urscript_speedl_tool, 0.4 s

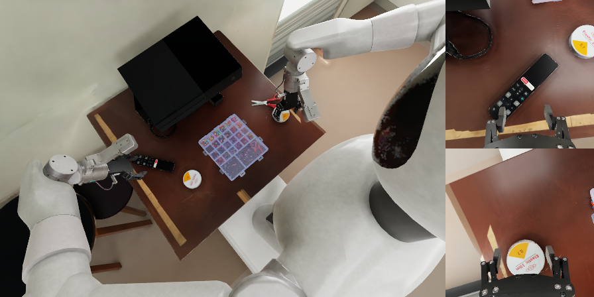R 246 748 376, 13 96 -24, -93 3 -37, 69. L -293 736 170, 41 87 29, 58 -1 -81, 59. Camera 800, 0 95 30, 100 0 0

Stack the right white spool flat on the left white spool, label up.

speedl(in_tool([-0.001, 0.002, 0.005, -0.01, -0.01, 0.00]), a=5) # right
rq_move(1) # right
speedl(in_tool([0.000, 0.000, 0.000, 0.00, 0.00, 0.00]), a=5) # left
rq_move(39) # left
